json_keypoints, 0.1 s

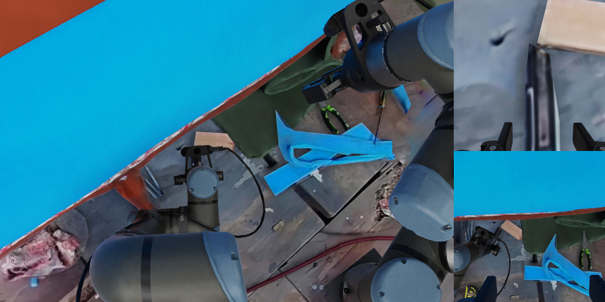R 374 -368 626, 46 -1 -89, -1 -100 0, 87. L 540 -161 33, 36 -13 -92, -47 -88 -5, 62. Camera 153 0 1268, 30 -21 -93, -57 -82 0
{"right": {"points": [319.0, -366.7, 732.2, 375.1, -314.2, 625.6, 373.6, -421.4, 625.9]}, "left": {"points": [497.2, -144.5, 143.6, 521.2, -196.6, 30.6, 559.6, -124.5, 35.0]}}

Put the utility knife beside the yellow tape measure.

{"left": {"points": [498.0, -144.6, 140.7, 522.0, -197.0, 27.6, 560.5, -124.5, 32.1]}}
